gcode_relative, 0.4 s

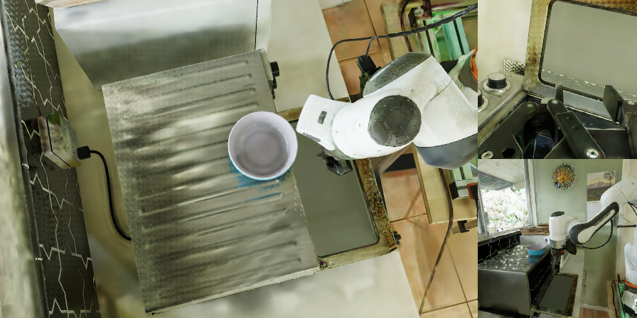R 447 159 162, 12 -24 -96, -27 93 -26, 48. Camera 636 445 1153, -3 -26 -96, -99 12 0

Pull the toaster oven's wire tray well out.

G91 G1 X6.3 Y44.5 Z5.8 A-14.2 B-10.7 C31.0 S48.6
